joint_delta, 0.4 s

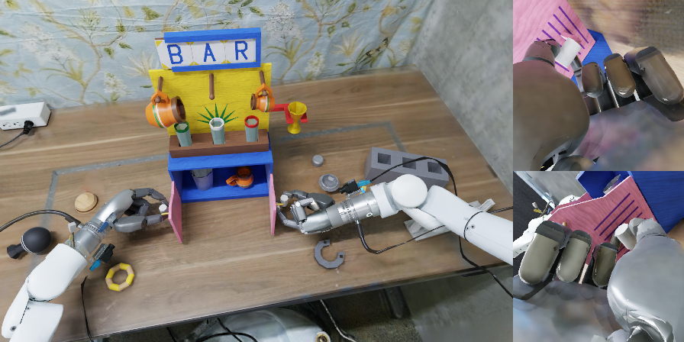R joints -26 -59 -63 -74 -152 -43 -50, 508 -123 74, 78 62 0, 61 -77 17, 16, tips -50 -147 233, -49 -173 234, -22 -139 139, -2 -145 133, 13 -153 127. L joints 51 31 9 -71 6 -30 -24, 538 164 72, -7 -87 -50, 98 2 -17, 15, tips -49 158 215, -50 184 216, -21 150 135, -3 156 125, 14 163 110. Camera 108 26 793, 57 -12 -82, -20 -98 0

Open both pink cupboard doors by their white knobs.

R603568392678587377370493t500500500i500500500r500500500 L372491540710473357412494t500500500r500500500
